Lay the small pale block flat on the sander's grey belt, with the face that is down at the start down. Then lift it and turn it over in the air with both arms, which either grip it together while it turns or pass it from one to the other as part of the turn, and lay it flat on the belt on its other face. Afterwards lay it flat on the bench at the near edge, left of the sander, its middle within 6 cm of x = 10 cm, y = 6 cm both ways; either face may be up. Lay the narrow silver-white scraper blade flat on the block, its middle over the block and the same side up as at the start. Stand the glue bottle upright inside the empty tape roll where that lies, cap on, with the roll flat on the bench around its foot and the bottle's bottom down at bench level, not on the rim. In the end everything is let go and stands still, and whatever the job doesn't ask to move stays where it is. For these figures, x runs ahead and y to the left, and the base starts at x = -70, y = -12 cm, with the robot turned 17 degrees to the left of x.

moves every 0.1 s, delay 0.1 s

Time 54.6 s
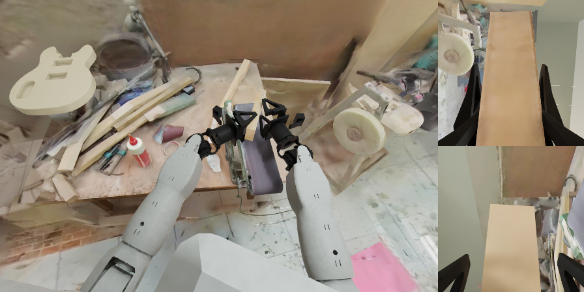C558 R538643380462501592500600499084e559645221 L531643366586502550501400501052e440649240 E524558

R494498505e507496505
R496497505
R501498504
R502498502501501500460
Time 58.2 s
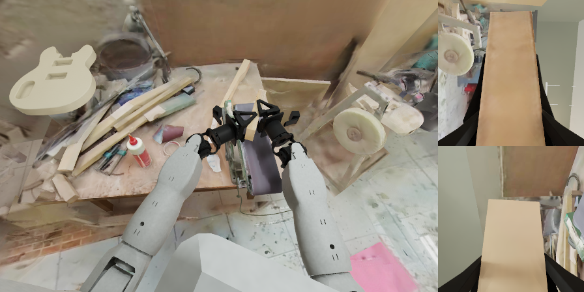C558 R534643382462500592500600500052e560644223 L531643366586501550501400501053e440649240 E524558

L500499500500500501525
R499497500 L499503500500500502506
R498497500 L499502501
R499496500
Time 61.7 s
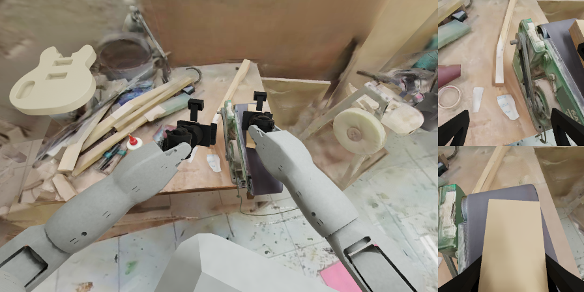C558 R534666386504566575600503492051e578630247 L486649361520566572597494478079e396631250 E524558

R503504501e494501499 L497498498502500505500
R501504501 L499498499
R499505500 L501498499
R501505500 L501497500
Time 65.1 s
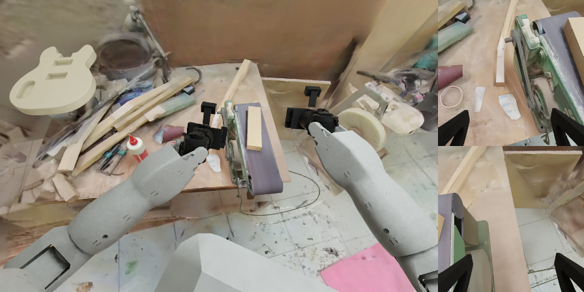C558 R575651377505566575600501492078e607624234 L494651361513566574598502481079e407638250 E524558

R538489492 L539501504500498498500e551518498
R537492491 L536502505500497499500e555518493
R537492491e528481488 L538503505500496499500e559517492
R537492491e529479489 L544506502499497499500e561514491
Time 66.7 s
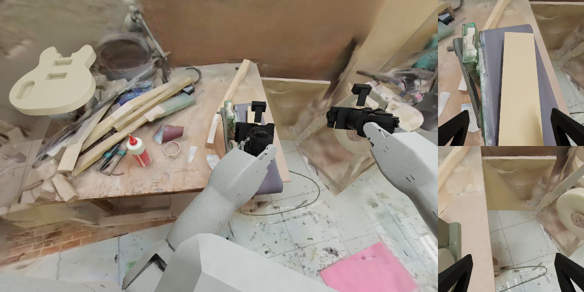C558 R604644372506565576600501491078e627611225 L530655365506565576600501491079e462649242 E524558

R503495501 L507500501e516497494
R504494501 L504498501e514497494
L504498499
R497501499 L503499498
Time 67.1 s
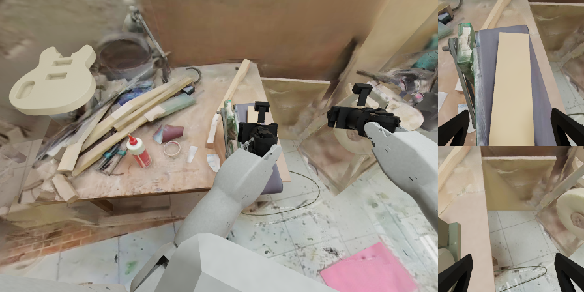C558 R605644372506565576600501491078e629609226 L533655366506565576600500492079e467649241 E524558

R497501499
hold
R500498501
R501498500
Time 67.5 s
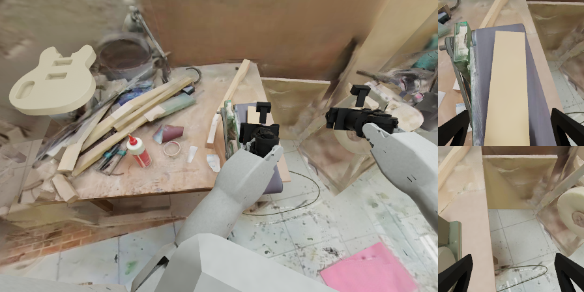C558 R604645372506565576600501492078e629609226 L534655365506565576600500492079e468649240 E524558

hold
hold
hold
hold
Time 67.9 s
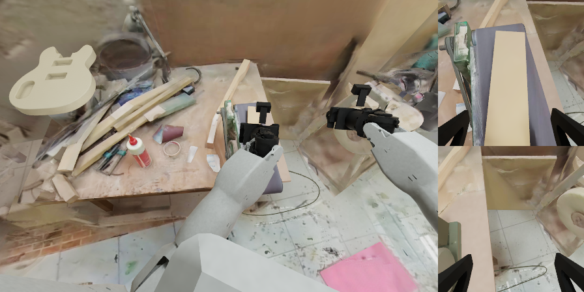C558 R604644372506565576600501492078e629609226 L533656365506565576600500492079e467649241 E524558

hold
L499509504499501500500
L498520508499503500500
L498527511
L497528513
L500518510e503498502
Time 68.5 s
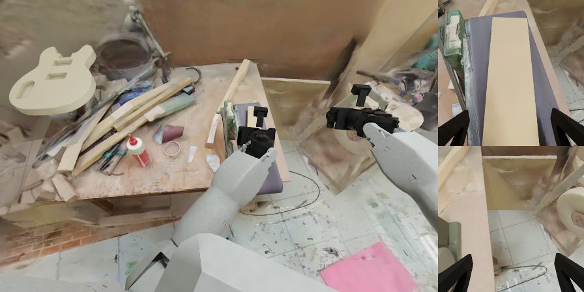C558 R604644372506565576600501492078e629609226 L533665368508566574599501489079e464649242 E524558

L500508507e506498499
L502501502501499500460
L503498500501500499460
L502498499500500500460
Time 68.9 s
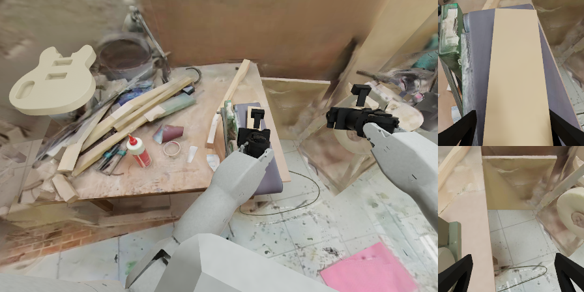C558 R604644372506565576600501492078e629609226 L532669370507566575599501489058e464649243 E524558

L501497500500500500460
L501497500500500500460
L501497500501500500460
L501488500
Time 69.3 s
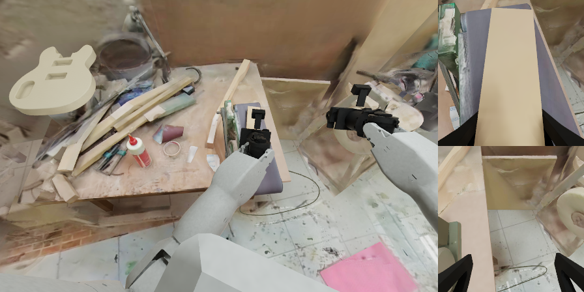C558 R604644372506565576600501492078e629609226 L532670370508566575599501489052e465649243 E524558

R499498500 L500478500
L501468500
L503461502
L502471504
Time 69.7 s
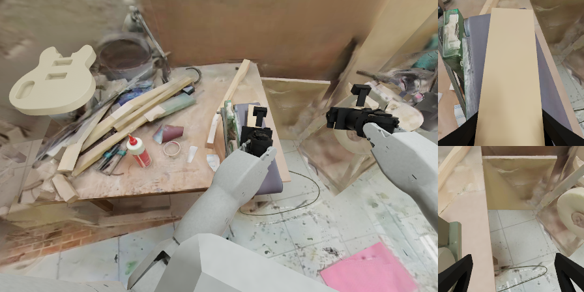C558 R604644372506565576600501492078e629609226 L532664369507567574599503488052e466649243 E524558

L502484504
L501494502
L500496501
L500496501
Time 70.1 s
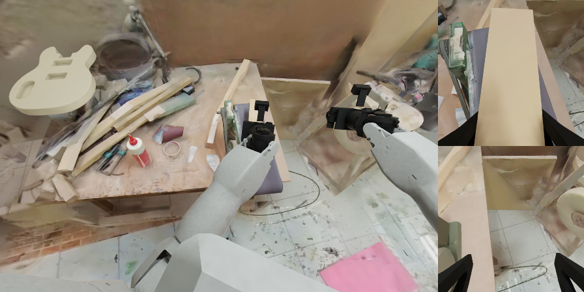C558 R604644372506565576600501492078e629609226 L533659370508566575599502489052e467649244 E524558

L500496501
L500497500
L500497500
L500497500
L500497500
L500498500
hold
hold
hold
hold
hold
hold
L500498501
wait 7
L485498498500503500490
L471498495499506500490
L472498497500504501490
L466502497500504503490
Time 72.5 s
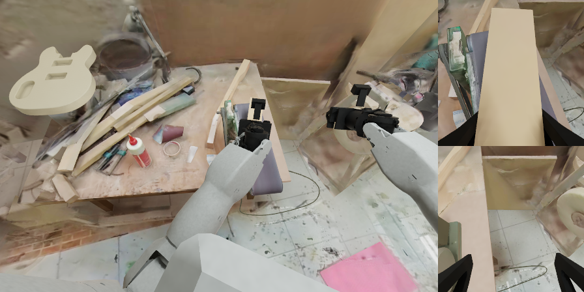C558 R604644372506565576600501492078e629609226 L531656369514566574599498483052e463649244 E524558

L468502492500507501490
L467497490500509500490
L470499496501505502490
L468500497501505502490e449492507
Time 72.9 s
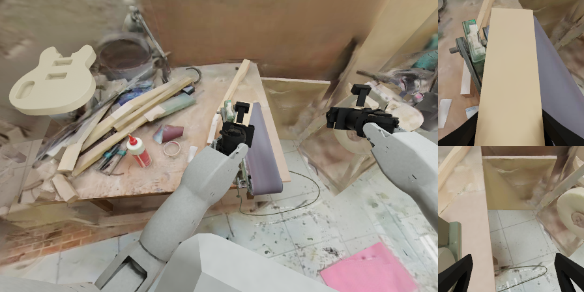C558 R604644372506565576600501492078e629609226 L516658367519566572597500475052e445649242 E524558

L469498494500507500490e438487509
L464498491500510500490e426481508
L464499496501506502490e438482509
L459502496501506503490e434476508
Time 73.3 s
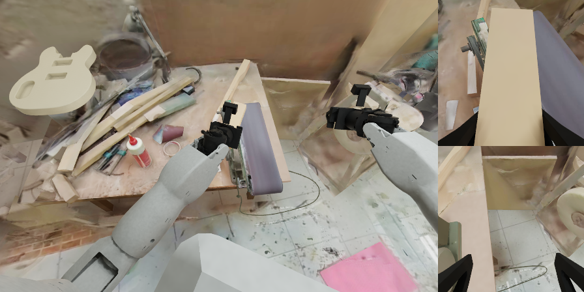C558 R604644372506565576600501492078e629609226 L508657365526566571594499467052e427646245 E524558

L462505492500509502490
L459506491500510501490e428465505
L467503496501506502490e444469507
L468507495500508502490e444464508
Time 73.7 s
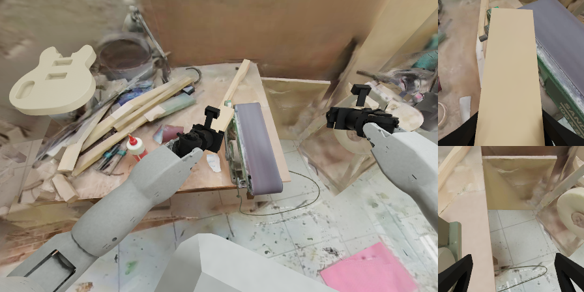C558 R604644372506565576600501492078e629609226 L495660363532566568591500458052e405637247 E524558

L466508494500510501490
L460513493500509502490
L468511495500505503490
L474517493499506502490e467469503
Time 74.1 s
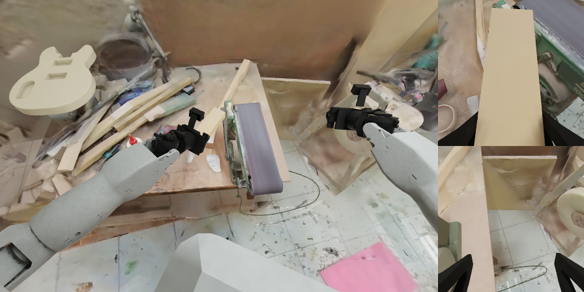C558 R604644372506565576600501492078e629609226 L483662362539566564585500448052e387624249 E524558

L474519494500508500490e467466503
L466520494500510501490
L468515499501505504490
L475519497500505503490
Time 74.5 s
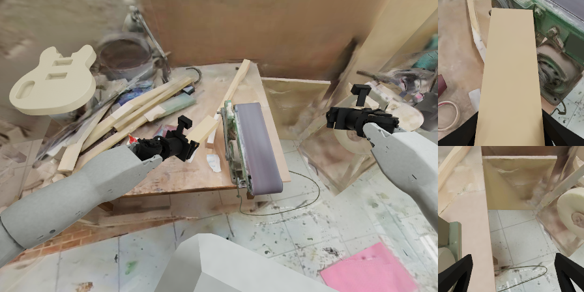C558 R604644372506565576600501492078e629609226 L473669360546566560579500439052e375614250 E524558

L481521495500508499490
L474526494500509500490
L474519499500505503490
L478521498499505502490
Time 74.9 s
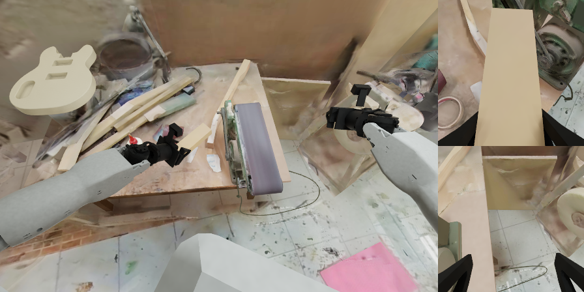C558 R604644372506565576600501492078e629609226 L465678358552566554573500431052e370607250 E524558

L483524496500508500490
L478528498501508501490
R500498501 L481519500500504502490e500498500
L483517502500504501490e501500500
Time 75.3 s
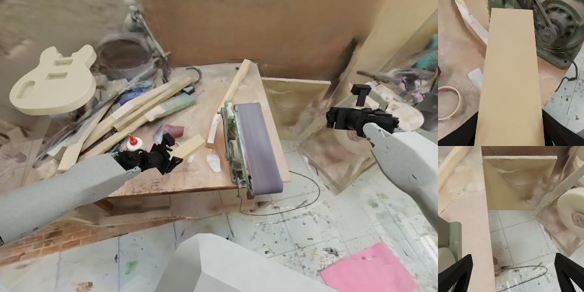C558 R604644372506565576600501492078e629609226 L458689355557567548565500424052e368604251 E524558

L485520500501507499490
L479529499500507500490
L483522498499504501490
L485518500500504500490
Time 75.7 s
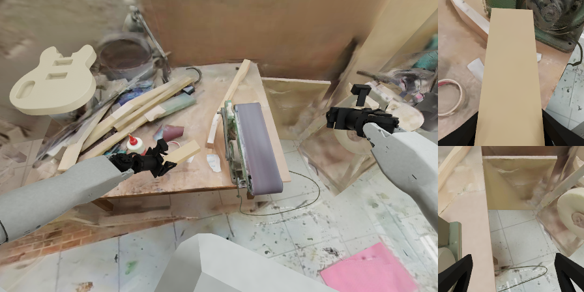C558 R604644372506565576600501492078e629609226 L451698355561567543558500418052e369605253 E524558

L485519502501507499490
L479527503501507500490
L484519502500503501490
L487518500500504500490
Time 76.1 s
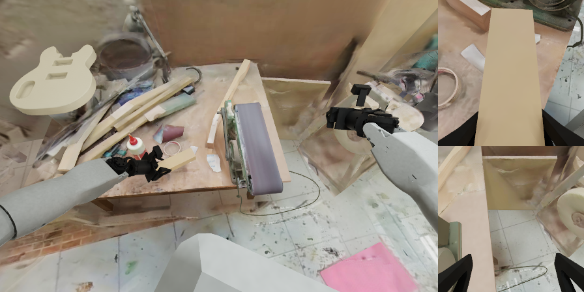C558 R604644372506565576600501492078e629609226 L444708354564567537550500413052e371607255 E524558

L486522498501507499490
L479529501501507500490
L485520501500503500490
L490519502500504500490
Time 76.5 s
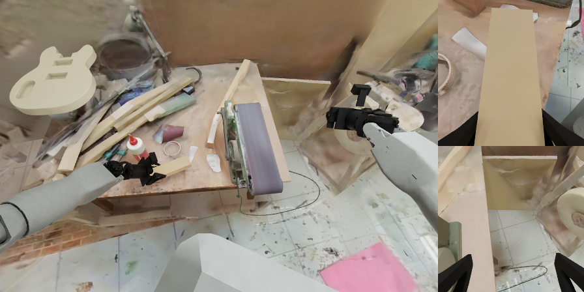C558 R604644372506565576600501492078e629609226 L438718352567567531542500409052e375611257 E524558

L491524501501506499490
L489526503500504500490
L493523502
L498519501
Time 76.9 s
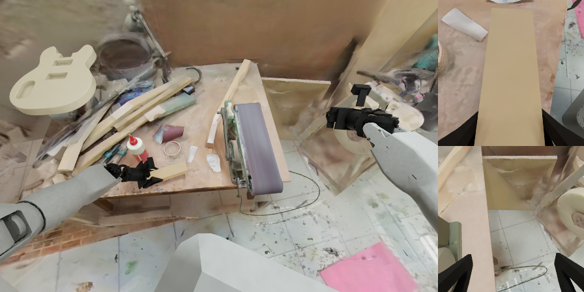C558 R604644372506565576600501492078e629609226 L433727352569567526535500406052e381617259 E524558

L500513502
L501511500
L501511500
L499510501
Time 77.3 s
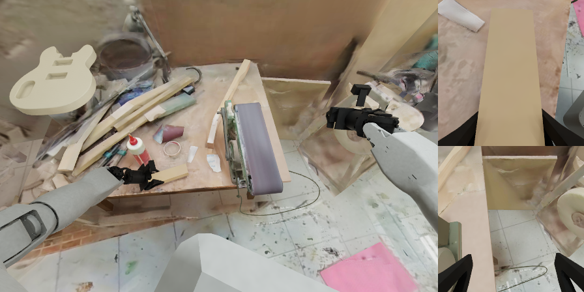C558 R604644372506565576600501492078e629609226 L433733352570567526535500406052e386621261 E524558

L501508500
L501507500
L501504500
L501502500
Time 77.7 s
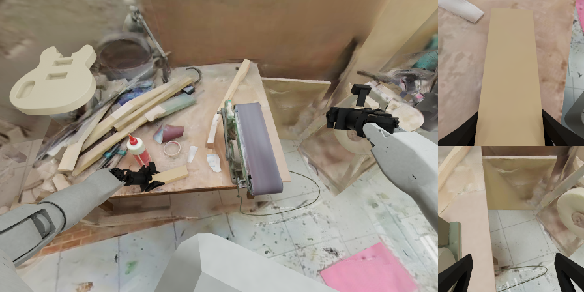C558 R604644372506565576600501492078e629609226 L433737353570567526535500406052e389624262 E524558

L499503499
L499504500
L500505499
L501504499500500500524
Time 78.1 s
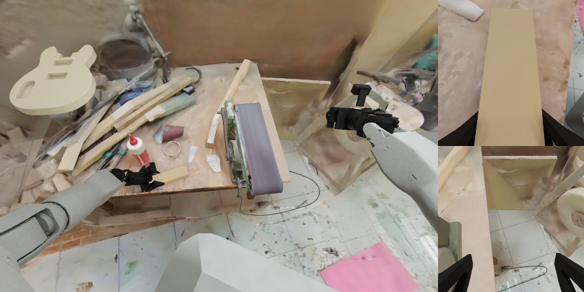C558 R604644372506565576600501492078e629609226 L433738353570566526535500406052e391624262 E524558

L500502498500500500524
L500501498499500500522
L499502497499500500505
L498502497
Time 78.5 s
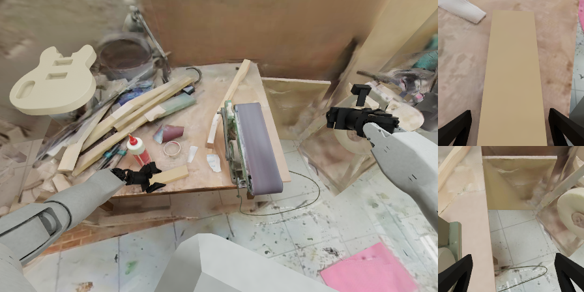C558 R604644372506565576600501492078e629609226 L433738354571566527535501406075e392625263 E524558

L499502496
L499501496
L499500498
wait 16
L500486500
L500474500
L502466502498497502500
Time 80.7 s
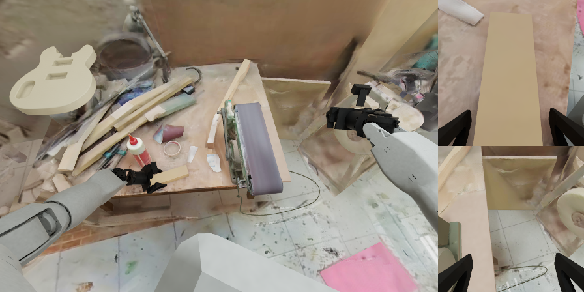C558 R604644372506565576600501492078e629609226 L436737353571565526535499406075e390624262 E524558

L498465509497494505500
L505474513494491506500
L513485515492489507500
L519489518492487507500
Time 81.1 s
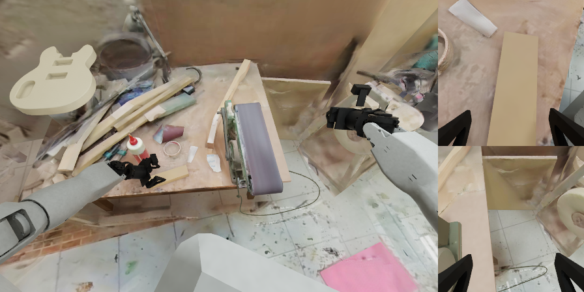C558 R604644372506565576600501492078e629609226 L435727356562573528546496411075e382617260 E524558

L523487519492488506500
L521489519492487506500
L520488521492487507500
L522489521492487507500
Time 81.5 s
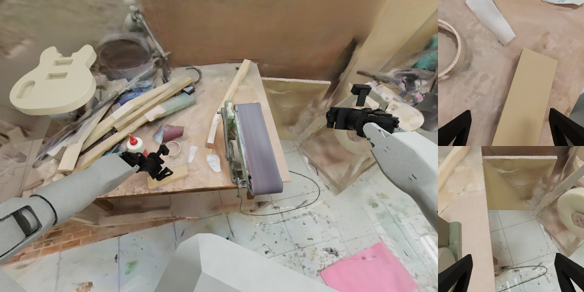C558 R604644372506565576600501492078e629609226 L441725362547583529562491422075e385619262 E524558

L523490521493487506500
L524491521493486506500
L523494520492486506500
L524495520492487506495
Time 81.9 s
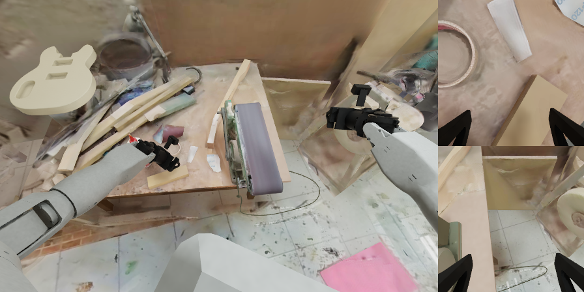C558 R604644372506565576600501492078e629609226 L447724369531591526578492438075e393624267 E524558

L524496522492487506495
L523497522492486506493
L523498521492486505500
L524499518492488504494e518487541
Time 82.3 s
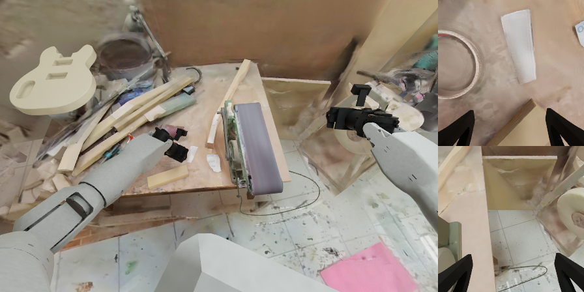C558 R604644372506565576600501492078e629609226 L454724377516597520589495456068e407630273 E524558

L517497518493490505500e507476547
L501492525496490507500e506476543
L494488525499493505500e503480532
L498488522499494504500
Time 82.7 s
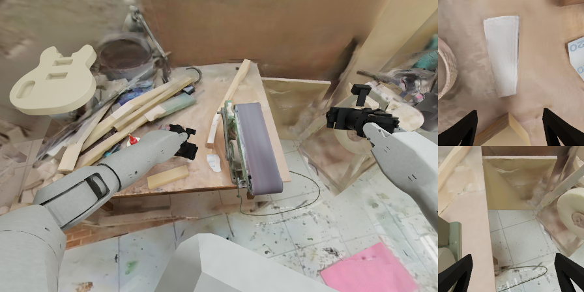C558 R604644372506565576600501492078e629609226 L462727379508599511594496467063e413627286 E524558

L501492516498495503500
L505498509497496502500
L508500505497496502500
L507498506498496502500
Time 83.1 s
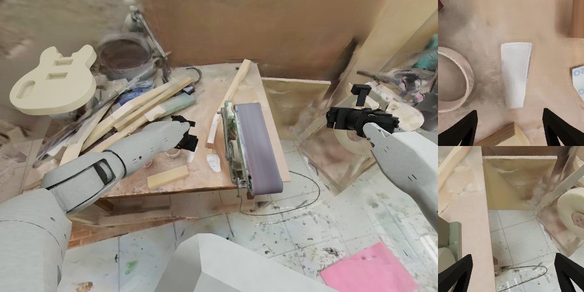C558 R604644372506565576600501492078e629609226 L462725385504599510597499475063e416623293 E524558

L507497507498496502500
L505496508499497502500
L503495507
L502496502e498493506
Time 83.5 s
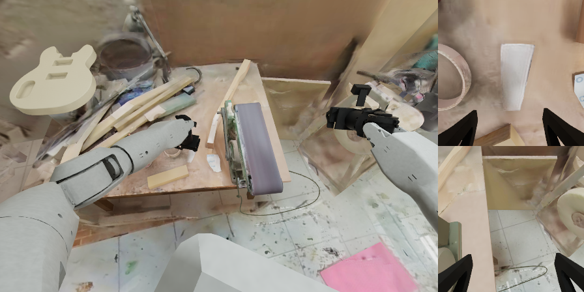C558 R604644372506565576600501492078e629609226 L464726386500600507598502479063e420623296 E524558

L499497501e496493505
L498497502
L496494506
L497499499
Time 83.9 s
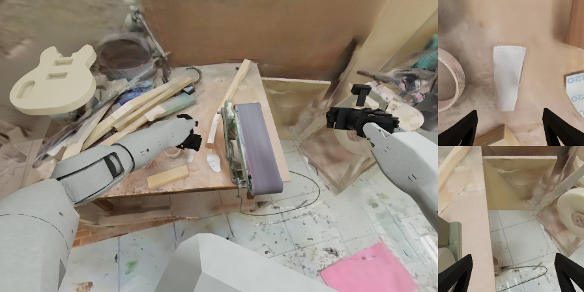C558 R604644372506565576600501492078e629609226 L465725387501600507598501479063e420622298 E524558

hold
hold
hold
hold
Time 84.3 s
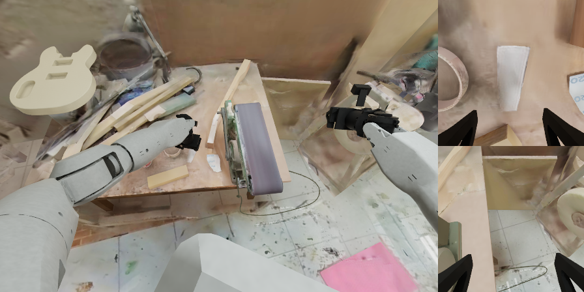C558 R604644372506565576600501492078e629609226 L465726386500600507598501479063e420622298 E524558

hold
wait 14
L502509506500503500495
L504521512500506500495
L504523514500504501500
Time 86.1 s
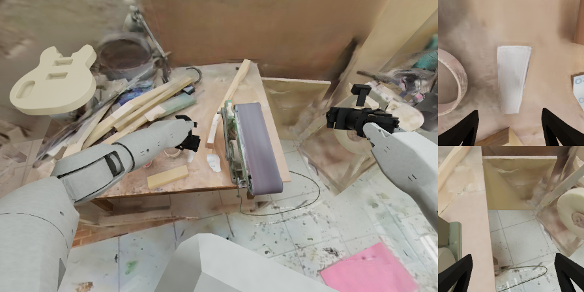C558 R604644372506565576600501492078e629609226 L463729387500600506597501476059e422621299 E524558

L512520511
L512515506e526496511
L507510503e517495508
L505504503
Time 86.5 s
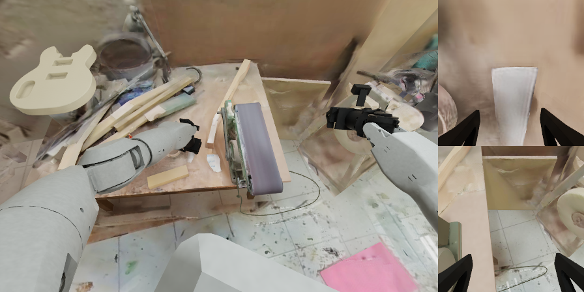C558 R604644372506565576600501492078e629609226 L465739389500600506596501473058e433621304 E524558

L500502505
L500502502
L501502501
L506502499
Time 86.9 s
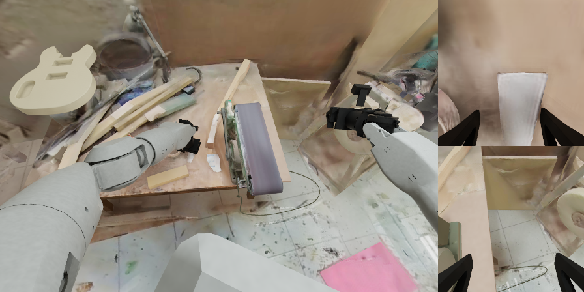C558 R604644372506565576600501492078e629609226 L463740390500600506597502475058e436621305 E524558

L506501500
L506501499501501499495
L505500500501501499495e501496502
L504499499500501500492e501496503
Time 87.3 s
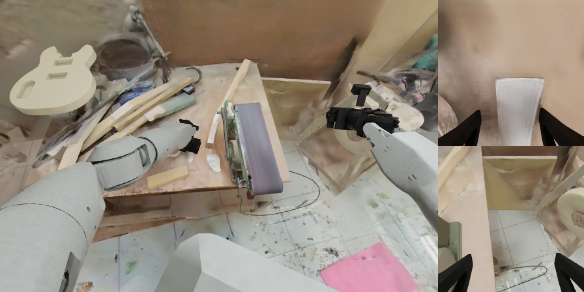C558 R604644372506565576600501492078e629609226 L464741391500600507597501474054e437621305 E524558

L503498500500500500492
L502499499499500500492
L502500498499501500492
L503499499500500500492
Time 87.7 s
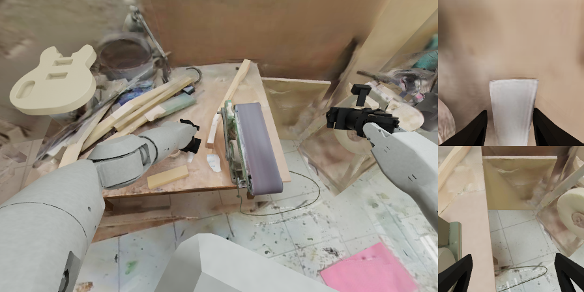C558 R604644372506565576600501492078e629609226 L465741391501600507597501474042e437620306 E524558

L501498500500500500492
L499498500500500500492
L499498500500500500495
L499498500500500500495
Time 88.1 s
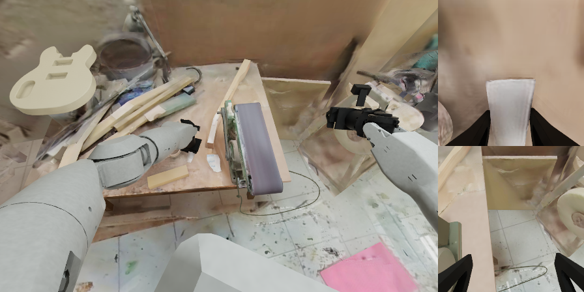C558 R604644372506565576600501492078e629609226 L465741391501600507597501474038e437620306 E524558

L501487500500500500506
L501476500
L498466501
L490462502
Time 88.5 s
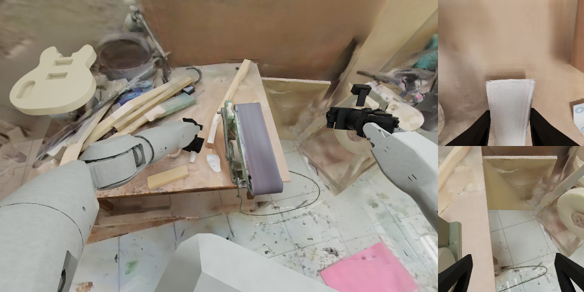C558 R604644372506565576600501492078e629609226 L469735390501600507596500473038e432619305 E524558

L489476502
L493492500e489491503
L497501498e497494503
L502498500
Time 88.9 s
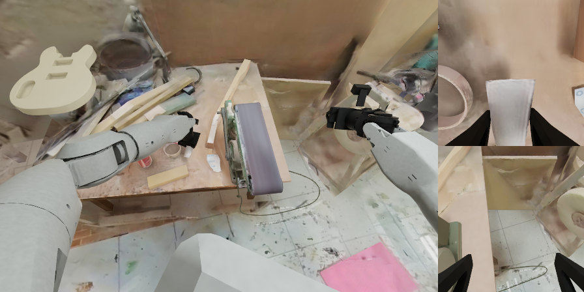C558 R604644372506565576600501492078e629609226 L464728390500600506596502474038e423616305 E524558

L501495505
L500496504
L500497502
L499498500
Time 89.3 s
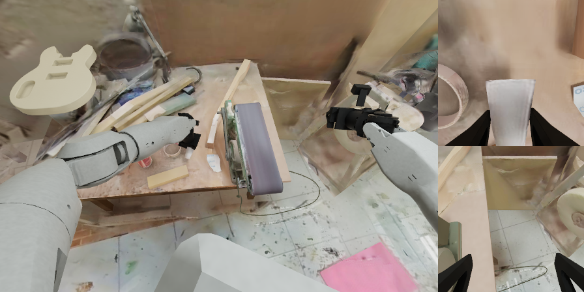C558 R604644372506565576600501492078e629609226 L465729390500600506597501474038e422616305 E524558

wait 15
L494497491500507500500
L487495482500515500500
L477493477500518501500
L469491480501517502500
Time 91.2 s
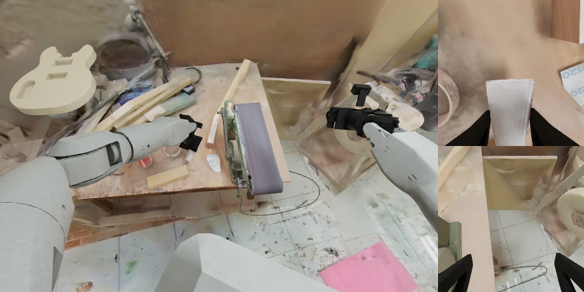C558 R604644372506565576600501492078e629609226 L466727385504600506592499460038e417613305 E524558

L470492480501517501500e463471502
L475494478500518501500e468471504
L477492480500518501500
L481488489502517499500
